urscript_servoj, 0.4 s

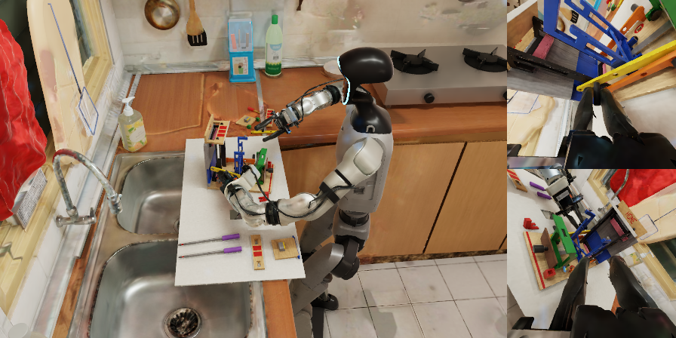R joints -14 -78 21 -43 32 20 5, 296 -83 128, 73 63 -26, 62 -46 63, 28. L joints -45 33 -23 53 15 -55 -33, 392 70 66, 49 -83 -27, -53 -3 -85, 8. Camera 143 1033 919, 12 -76 -64, -99 -16 0
servoj([-0.2467, -1.3657, 0.3643, -0.7512, 0.5570, 0.3424, 0.0909]) # right
rq_move(156) # right
servoj([-0.7788, 0.5751, -0.4025, 0.9281, 0.2667, -0.9570, -0.5717]) # left
rq_move(226) # left

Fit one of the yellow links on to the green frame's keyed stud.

servoj([-0.7891, 0.5645, -0.4096, 0.9582, 0.2532, -0.9556, -0.5973]) # left
rq_move(255) # left
